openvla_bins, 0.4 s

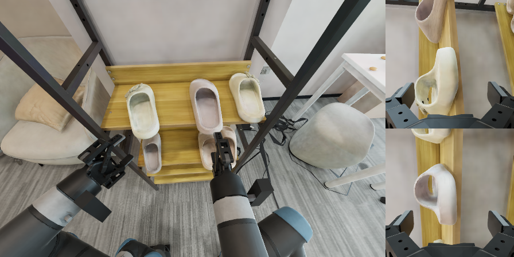R 67 49 408, -8 -69 72, 2 72 70, 84. L -193 56 404, 47 -59 66, -4 73 68, 83. Camera 1246, 0 -57 -82

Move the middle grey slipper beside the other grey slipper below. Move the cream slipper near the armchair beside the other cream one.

124 106 147 128 129 130 167 137 109 144 128 113 106 164
